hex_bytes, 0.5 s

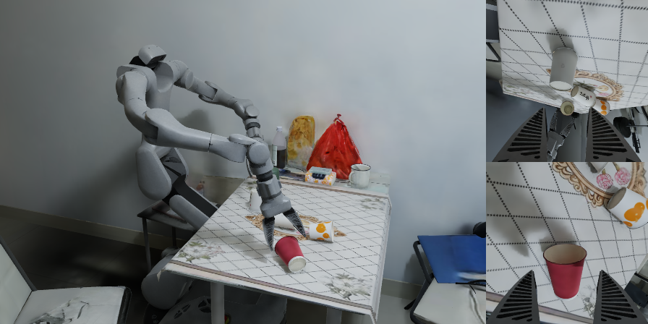R 152 792 1379, 32 94 -8, 93 -30 21, 113. L 77 726 1835, 12 55 -83, 97 11 21, 75. Camera 878, 0 34 94, 100 0 0

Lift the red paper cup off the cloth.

82E80494A8008008000A14A690F7CB8CA7315545C4
